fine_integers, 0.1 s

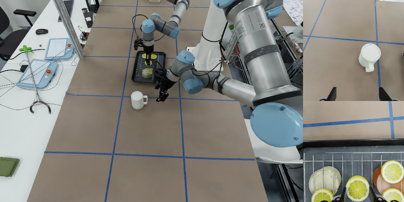R 430 107 63, -1 -1 -100, -8 -100 1, 50. L 366 501 177, 42 4 -91, 8 -100 0, 87. Camera 374 1111 1008, 2 -56 -83, -100 -3 0
42954,10746,6270,31314,-1192,-89,5025,36632,50134,17670,-30472,-1236,-6734,8738

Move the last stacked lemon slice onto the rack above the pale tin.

45161,14566,7788,31333,-1166,-52,3349,36615,50138,17659,-30473,-1236,-6730,8755
